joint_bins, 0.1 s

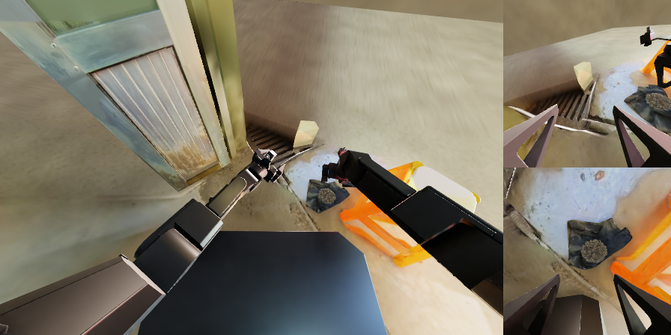R joints -22 31 41 -70 -51 -32 69, 508 -308 154, -1 1 -100, -22 -98 -1, 84. L joints 17 -1 -37 55 -2 -9 7, 589 -67 207, 71 -65 -27, -70 -70 -17, 84. Torso joints 309. Base. Camera 216 25 790, 49 1 -87, 1 -100 0

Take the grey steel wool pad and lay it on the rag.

128 128 128 128 128 128 128 217 128 128 128 128 128 128 128 216 128 128 128 128
